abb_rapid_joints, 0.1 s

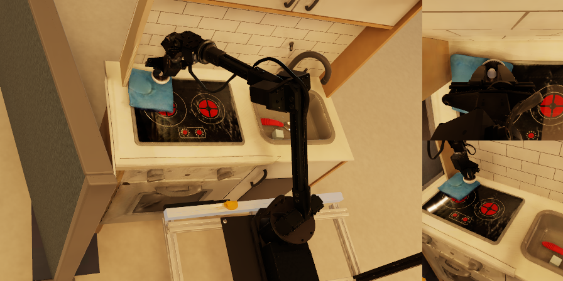R joints 27 41 -13 -6 48 -150, 417 190 112, 23 0 -97, 1 -100 0, 20. Camera -213 495 916, 44 -40 -80, -17 -92 36
MoveAbsJ [26.7,41.2,-13.4,-6.4,47.6,-150.2], vmax, fine, tool0;
g_MoveTo 20.1;

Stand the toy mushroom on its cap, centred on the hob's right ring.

MoveAbsJ [27.0,41.1,-13.4,-6.5,47.6,-149.9], vmax, fine, tool0;
g_MoveTo 0.0;
